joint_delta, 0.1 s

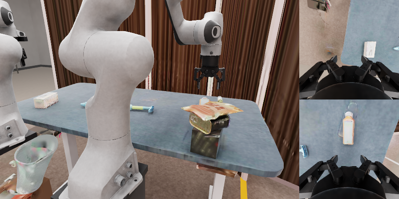R joints -11 16 -8 -121 1 138 -74, 548 -437 151, 0 -4 -100, 18 -98 4, 78. L joints 15 -10 35 -139 6 131 -12, 302 610 227, 2 -1 -100, 23 -97 1, 85. Camera -355 -527 393, 86 38 -33, 41 -91 0

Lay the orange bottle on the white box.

R503658528672537478530507 L511499505522523468508501
